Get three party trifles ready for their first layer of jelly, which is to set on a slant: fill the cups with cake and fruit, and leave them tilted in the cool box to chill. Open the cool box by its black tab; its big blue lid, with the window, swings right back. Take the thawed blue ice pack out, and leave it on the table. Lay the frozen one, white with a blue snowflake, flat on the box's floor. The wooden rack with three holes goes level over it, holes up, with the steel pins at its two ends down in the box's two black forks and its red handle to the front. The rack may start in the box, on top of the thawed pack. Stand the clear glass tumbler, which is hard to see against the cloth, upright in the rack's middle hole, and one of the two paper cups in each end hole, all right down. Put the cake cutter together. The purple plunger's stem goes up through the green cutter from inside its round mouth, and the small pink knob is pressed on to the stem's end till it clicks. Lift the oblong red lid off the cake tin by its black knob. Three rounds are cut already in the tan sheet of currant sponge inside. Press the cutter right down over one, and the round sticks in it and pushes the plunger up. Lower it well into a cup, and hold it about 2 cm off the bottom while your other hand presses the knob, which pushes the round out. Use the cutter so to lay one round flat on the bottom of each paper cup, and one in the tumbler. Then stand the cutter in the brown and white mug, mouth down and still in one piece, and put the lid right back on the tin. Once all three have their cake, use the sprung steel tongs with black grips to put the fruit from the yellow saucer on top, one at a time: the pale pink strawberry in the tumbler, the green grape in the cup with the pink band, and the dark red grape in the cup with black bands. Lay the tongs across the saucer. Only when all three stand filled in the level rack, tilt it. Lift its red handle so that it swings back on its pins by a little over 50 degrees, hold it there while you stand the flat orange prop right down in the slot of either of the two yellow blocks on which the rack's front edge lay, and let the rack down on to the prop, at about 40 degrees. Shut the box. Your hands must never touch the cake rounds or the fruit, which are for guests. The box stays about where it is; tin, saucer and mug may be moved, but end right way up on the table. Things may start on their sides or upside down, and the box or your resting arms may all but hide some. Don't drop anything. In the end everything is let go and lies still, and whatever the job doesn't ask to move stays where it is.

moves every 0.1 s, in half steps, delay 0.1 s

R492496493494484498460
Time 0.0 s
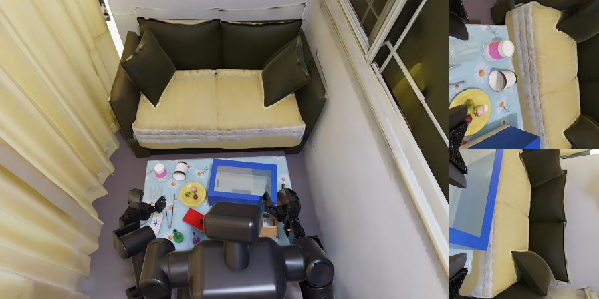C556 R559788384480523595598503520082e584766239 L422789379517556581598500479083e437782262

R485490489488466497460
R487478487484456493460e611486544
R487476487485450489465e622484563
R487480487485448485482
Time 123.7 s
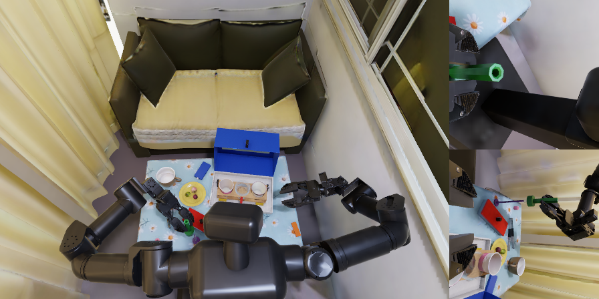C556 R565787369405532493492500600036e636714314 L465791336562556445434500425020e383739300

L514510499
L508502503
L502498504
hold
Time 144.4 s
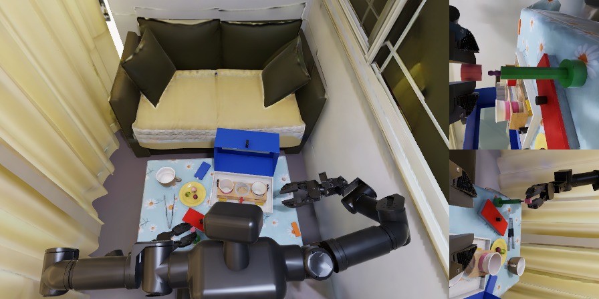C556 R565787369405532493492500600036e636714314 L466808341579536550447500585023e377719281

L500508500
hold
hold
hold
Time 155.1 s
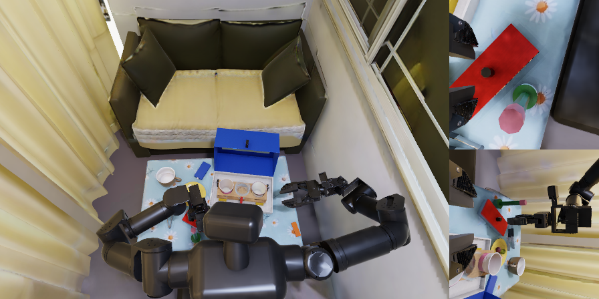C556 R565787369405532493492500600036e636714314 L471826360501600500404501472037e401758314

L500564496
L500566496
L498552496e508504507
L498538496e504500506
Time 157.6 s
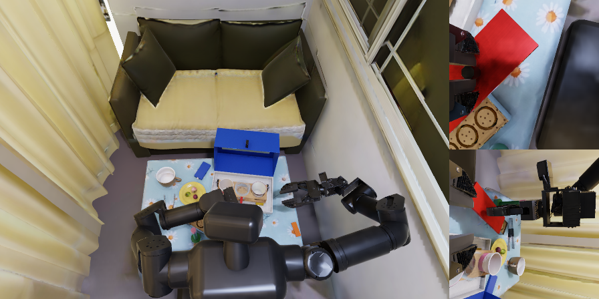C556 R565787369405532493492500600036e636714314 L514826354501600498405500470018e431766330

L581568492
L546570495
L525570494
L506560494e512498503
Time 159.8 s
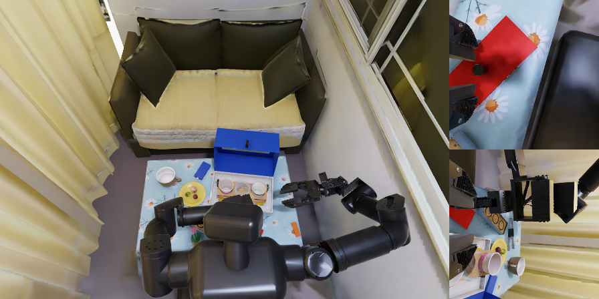C556 R565787369405532493492500600036e636714314 L523832353501600496405500469038e438763335

L415440562473482480500e400442521
L383448564469476480500
L383450544465474478500
L376462519462472475500
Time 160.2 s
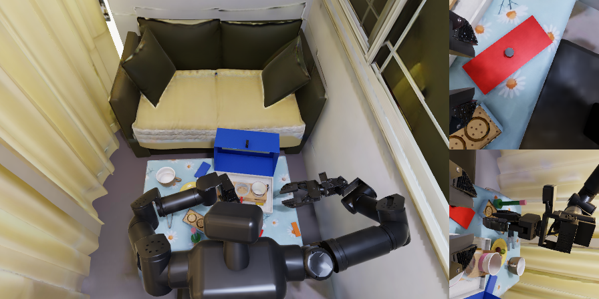C556 R565787369405532493492500600036e636714314 L507822361515596477409504458042e423756336

L373472503460472475500
L373486483460472475500
L376494471462472475500
L383504454463476477500e434480437
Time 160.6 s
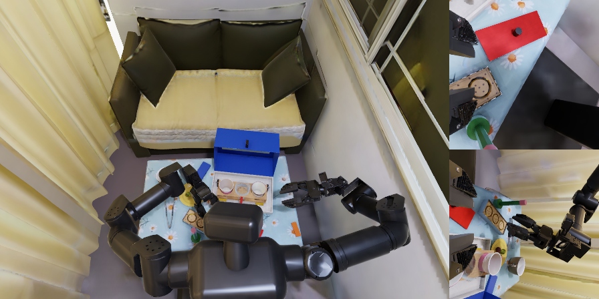C556 R565787369405532493492500600036e636714314 L480816359541579455421506439042e403751325

L394510444465478480500e448484442
L418514440471482484500
L436514439477486490500
L459508453486492493500
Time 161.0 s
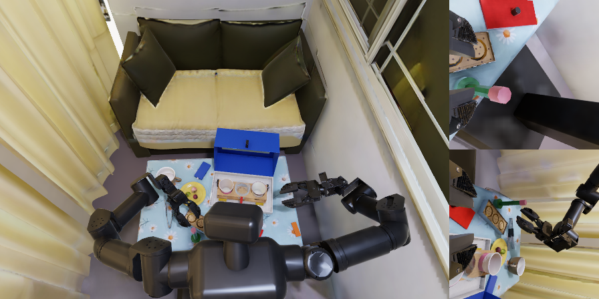C556 R565787369405532493492500600036e636714314 L463817348556563446430501428042e394748315

L468506466490494495500
L485504481494498496500
L492502493
hold
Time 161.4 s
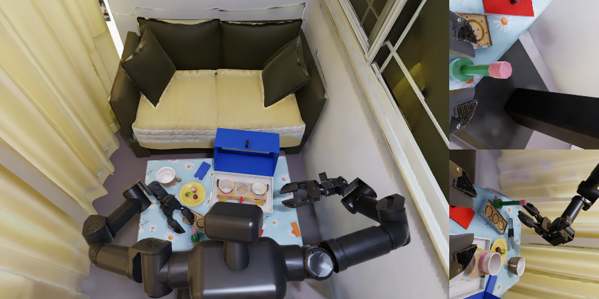C556 R565787369405532493492500600036e636714314 L459818344559559445432500427042e392748311

hold
hold
L517516489
L534532478
L543542463
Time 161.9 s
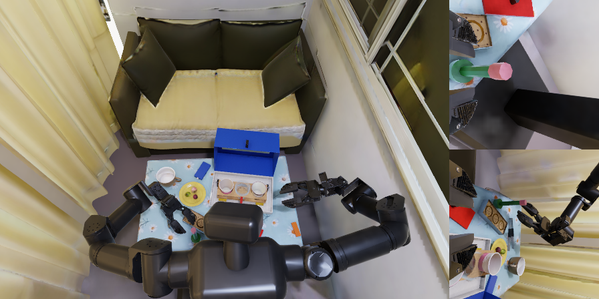C556 R565787369405532493492500600036e636714314 L461820343559559445432500427042e392749311

L541544459
L533536464
L526526472
L513514485500500500464
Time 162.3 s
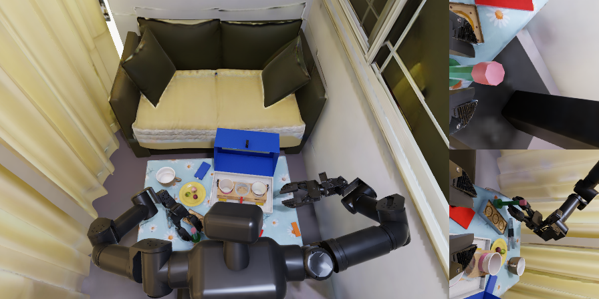C556 R565787369405532493492500600036e636714314 L469828337559559445432500427042e394752310

L505506492500500500464
L500502496500500500472
L500500496500500500487
L500500496500500502487
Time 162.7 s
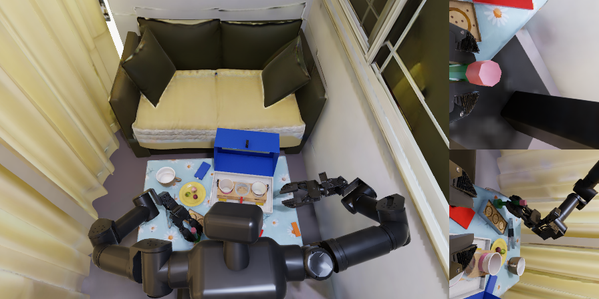C556 R565787369405532493492500600036e636714314 L470829336560559445432500426020e394753309

L498502498500500502487
L498502498
hold
L500500498
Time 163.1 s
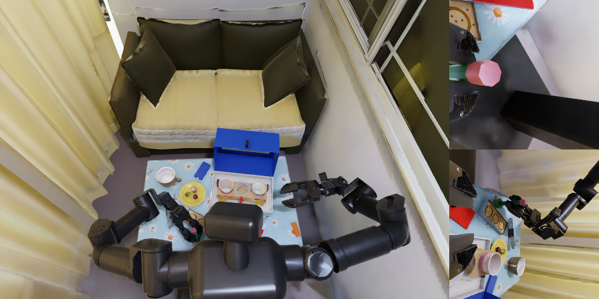C556 R565787369405532493492500600036e636714314 L470829336559559445432500426020e394752309

hold
L500474498
L498448500
L509432511502490498490
L519432521502480498490
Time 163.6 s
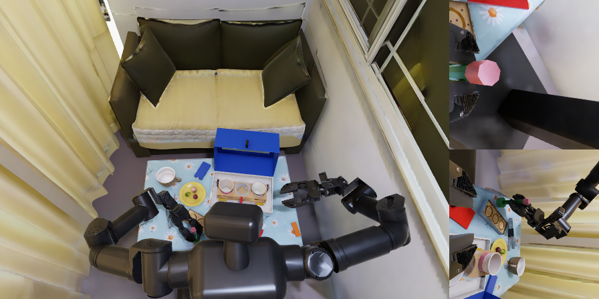C556 R565787369405532493492500600036e636714314 L470821336561559447435499424020e391748307

L536458533502462500490
L549482544502448500490
L551500538500444500490
L552506536498444500490
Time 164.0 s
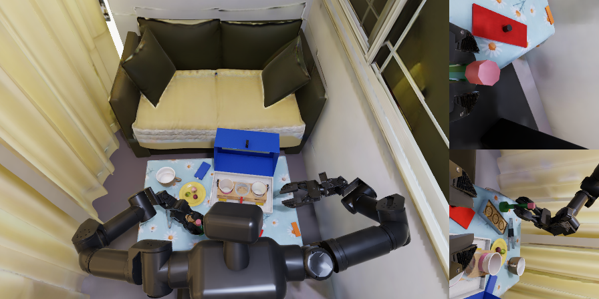C556 R565787369405532493492500600036e636714314 L478816344574559467459501409020e386743303

L550514532498448500490
L546518529500452500490e500514476
L535516518498466500490e503518480
L527510512498476500490
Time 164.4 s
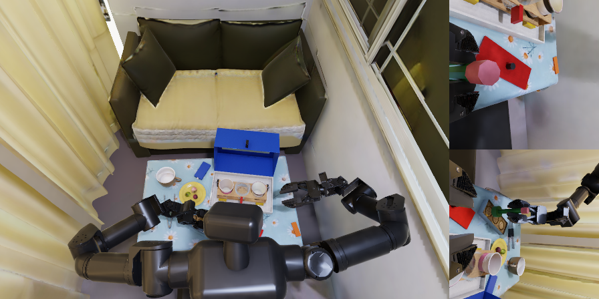C556 R565787369405532493492500600036e636714314 L489819352580560498497500400020e385743298

L516504507500488500490
L508498499
hold
hold
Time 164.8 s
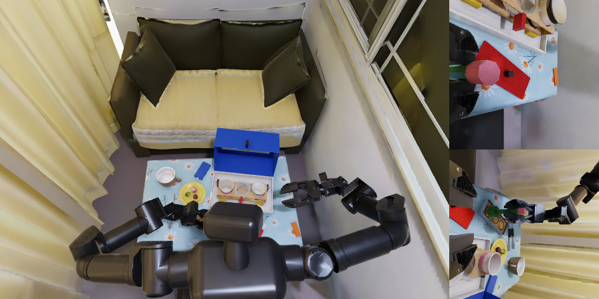C556 R565787369405532493492500600036e636714314 L491820353580560502502500400020e385744297

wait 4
L500504500
L498508498
L496512496
L496514496502500498490
L498514496
L498510496
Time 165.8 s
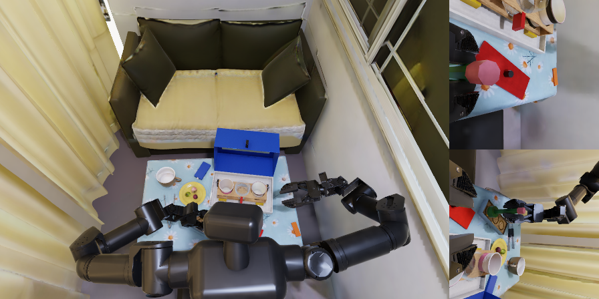C556 R565787369405532493492500600036e636714314 L491821352581559503502501400020e385745297

L498504496
hold
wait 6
L498504500
L498506500
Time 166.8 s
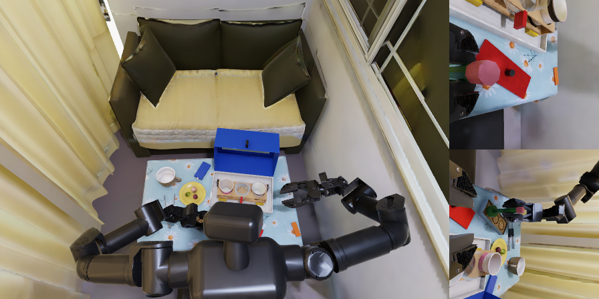C556 R565787369405532493492500600036e636714314 L490822352581559502502501400020e386745296

L498508500
L500506500
L500504500
L502504498
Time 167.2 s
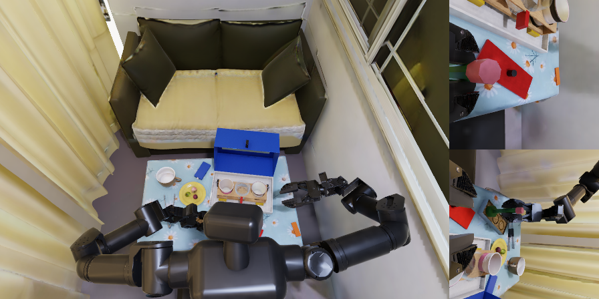C556 R565787369405532493492500600036e636714314 L490823352581559503502501400021e386745296

L502506498
L500506498
L498510500
L500512500
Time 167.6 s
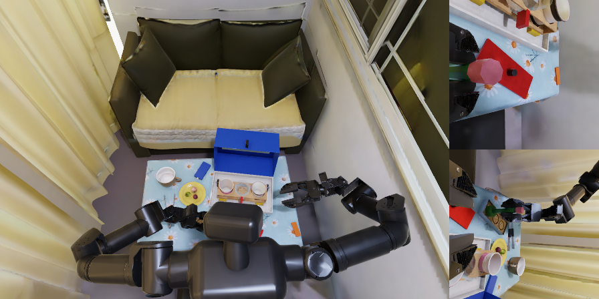C556 R565787369405532493492500600036e636714314 L490824352581558503502502400021e386746296

L500514500
L500514500
L500514500
L498514500
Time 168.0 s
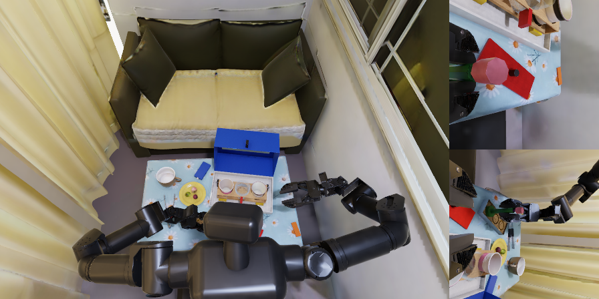C556 R565787369405532493492500600036e636714314 L490827352581559503502502400021e387747296

L500512500
L500508500
L500500500
L500500500500500500490
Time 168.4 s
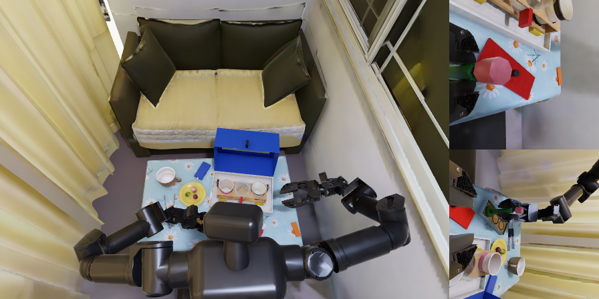C556 R565787369405532493492500600036e636714314 L491827352581558503502502400021e387748297

hold
hold
hold
hold
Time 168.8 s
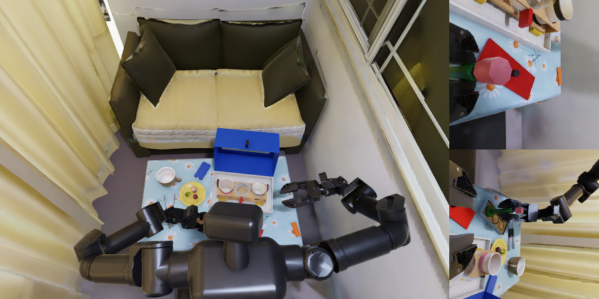C556 R565787369405532493492500600036e636714313 L491827352581558503502502400020e387747296

R497492512494514502464 L500478500
R496484524488528501464 L500454500
R492478526488532501473 L506434506
R486474527490532499492 L511428513
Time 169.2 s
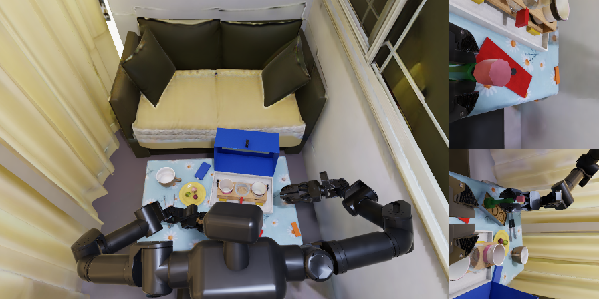C556 R565786372405532503505506600004e638715306 L491822351581558502502501400021e386746297

R486474527492530495500 L534420530
R486470529496528494500 L555412546
R486472535499528488500 L578406558
R486478535497530482500 L584410562
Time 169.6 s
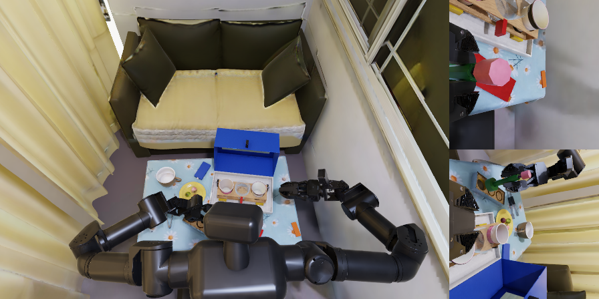C556 R564784378410538522528512595000e640721290 L498808357581559502502500400020e387745302

R484480533502530476500 L592418567e563550579
R484484529504528472500 L593424571502500498490e576550586
R485488519504520476500 L597436573
R487490511503514482500 L597444575
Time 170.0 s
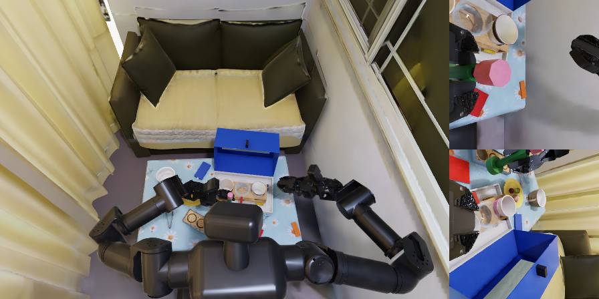C556 R563782386427554542552503586000e639723283 L518793371581559502503500400020e402754319

R492494505501508490500 L601464575502498500490
R492494499 L603478573
R496496500 L599496569
R498496500 L594508567e603506551
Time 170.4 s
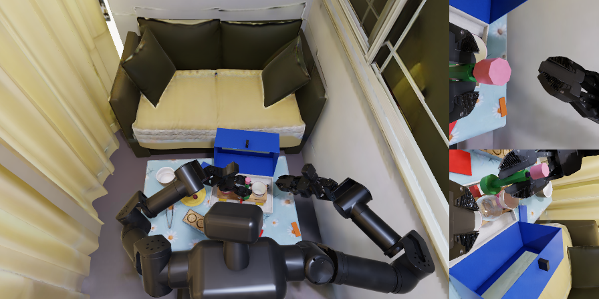C556 R562782387431557544555501584000e640723283 L535789384581558503504501400020e419757333

R498496500 L574518553e588506536
R496496500 L563520541
R496498500 L542518531
R496498500 L533512522
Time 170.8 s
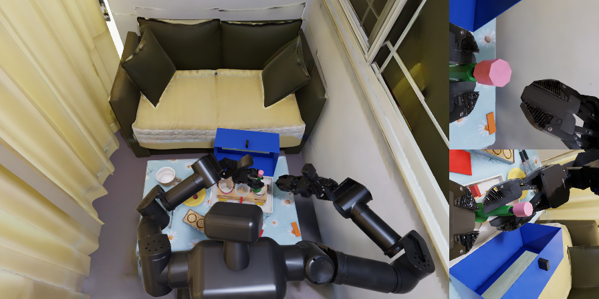C556 R562781387431557545555501584000e640723283 L549794394581559503504501400020e434758340

R496498500 L515504513
R498498500 L506498504
R498498498 L500496502
L500496502
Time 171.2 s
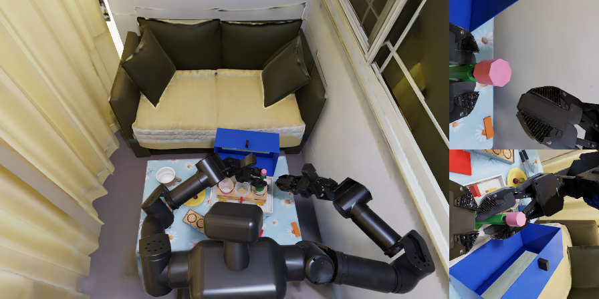C556 R562781387431557544555501584000e640723283 L552795396581559503504501400021e438758341

L500494502
L500496502
L500496502
L500496502
L500496502
L500496502
L500496502
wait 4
L500516502
L500532502
L500548500
L500550494
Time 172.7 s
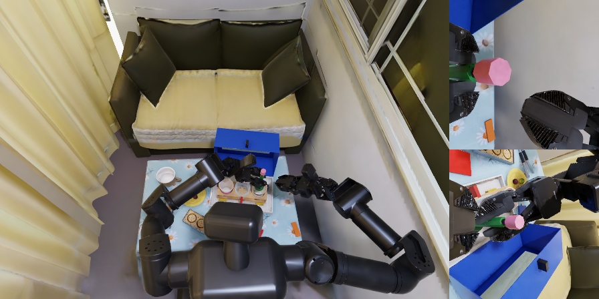C556 R562781386431557544555501584000e640722284 L552798397581558504504502400021e438758341

R477504514 L500548494
R456508529 L500548496
R445512538 L502548496
R447516542 L502548496
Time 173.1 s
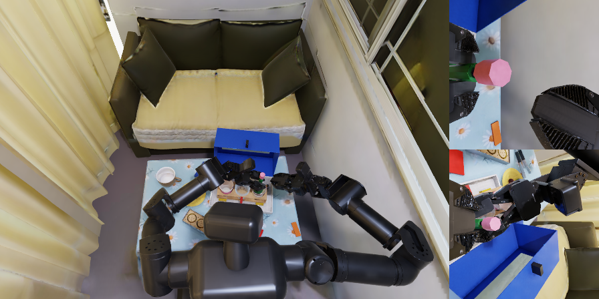C556 R553782391430556544554501584000e640717294 L552807397581558504503502400021e439761339

R455526537 L500544494
R468536528 L500540496
R489546513 L500524496
R502546506 L502512496e498494506
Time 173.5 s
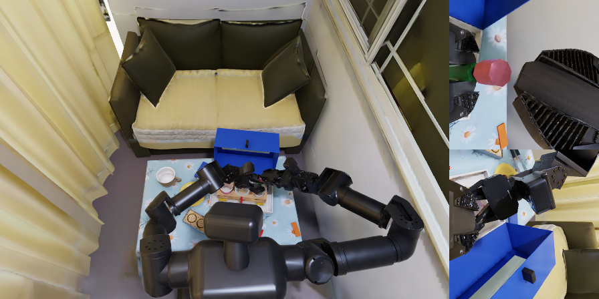C556 R545786396430556544554500584000e638710307 L552814397581559503504501400021e440762338

R510532503 L502504496e497492508
R508516503
R508506505
R508506505
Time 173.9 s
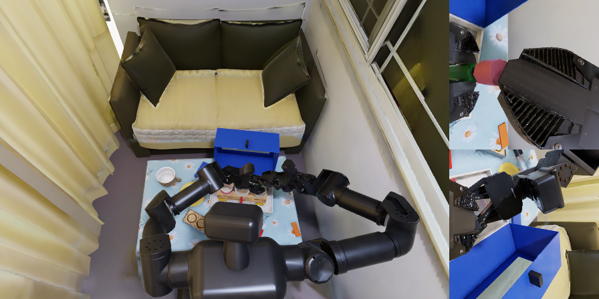C556 R545789396430557544554501584000e637710310 L552815396581559503504501400021e440762338

R506506504
R506506504
R508506505
R508506505
R508506505
R508506505
R508506505
R504504502
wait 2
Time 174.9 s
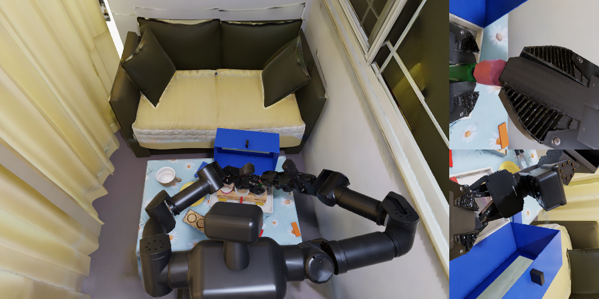C556 R546790396431557544554501584000e637710311 L552815396581559503504501400021e440762338

R502510502
R502518502
R502520500
R502512500
R502512500
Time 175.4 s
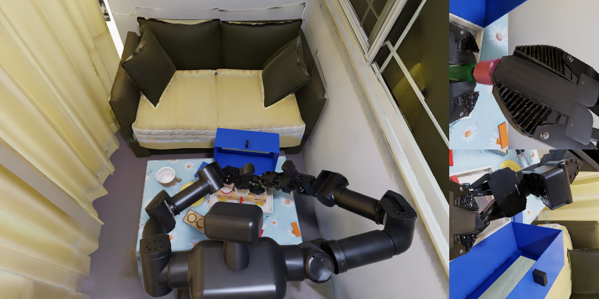C556 R546792397431557544554501584000e636710312 L552815396581559503503501400021e440762338

R504516498
R502518498
R502516500
R502510500
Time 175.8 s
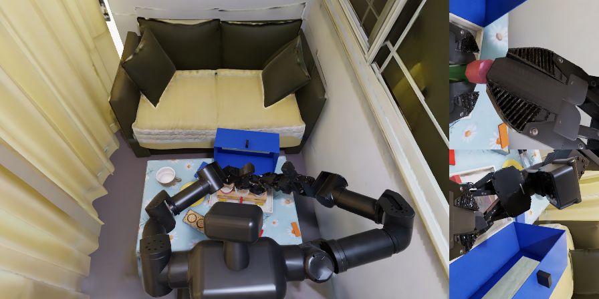C556 R546795397431557544554501584000e636710313 L552815396581559503503501400021e440762338

R502504500
hold
hold
R504478500
R506454498
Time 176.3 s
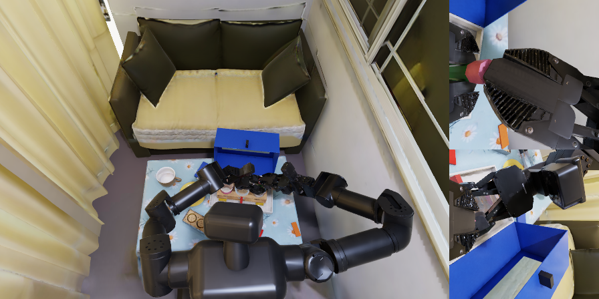C556 R547795396432558544555501584000e637711310 L552815396581559503503501400021e440762338

R525440480
R547442463
R555454462 L500478502
R544456467 L500458502
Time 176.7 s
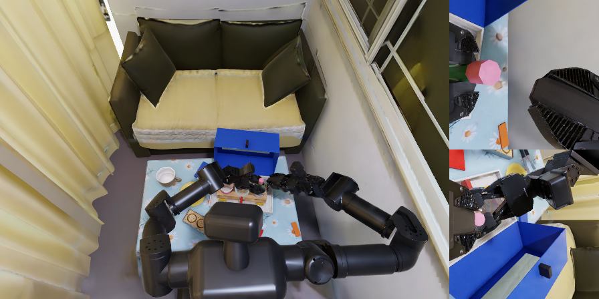C556 R556787391432558544555501584000e640717295 L552814396581559503504500400021e439761339

R530466476 L500436504
R521474483 L500428502498500500490
R509482491 L500430502
R500492494 L500436502
